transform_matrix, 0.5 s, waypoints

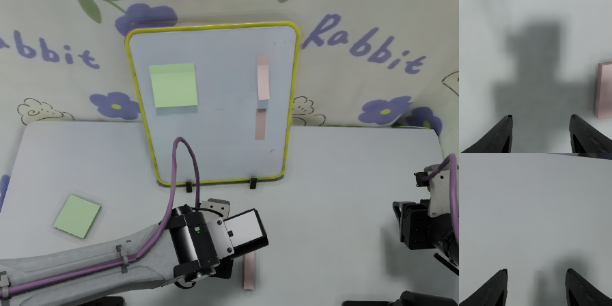R 194 -318 150, 59 2 -81, 8 -100 3, 43. L 111 49 76, 6 -3 -100, -14 -99 2, 43. Camera 53 7 728, 38 1 -92, 2 -100 0
right matrix: 0.805 0.079 0.588 0.194 0.082 -0.996 0.021 -0.318 0.588 0.032 -0.808 0.150; gripper: 0.043
left matrix: 0.988 -0.144 0.058 0.111 -0.143 -0.989 -0.028 0.049 0.061 0.019 -0.998 0.076; gripper: 0.043

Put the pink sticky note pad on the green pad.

right matrix: 0.795 0.177 0.580 0.194 0.149 -0.984 0.095 -0.307 0.588 0.011 -0.809 0.155; gripper: 0.044
left matrix: 0.993 -0.111 0.049 0.096 -0.111 -0.994 -0.009 -0.007 0.049 0.004 -0.999 0.069; gripper: 0.042
